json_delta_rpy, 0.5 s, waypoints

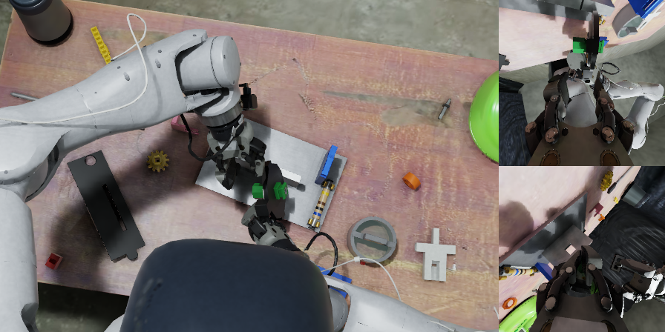R 284 -8 114, 64 51 -57, 13 66 74, 0. L 328 10 210, -56 -36 -75, 15 -93 33, 42. Camera 181 -15 1303, 15 2 -99, 15 -99 0

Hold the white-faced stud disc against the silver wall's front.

{"right": {"position": {"x": -0.1, "y": 0.2, "z": 0.4}, "rotation": {"roll": -0.1, "pitch": 0.0, "yaw": 0.0}}, "left": {"position": {"x": -10.5, "y": -9.3, "z": 3.1}, "rotation": {"roll": -0.8, "pitch": 1.8, "yaw": 0.1}}}
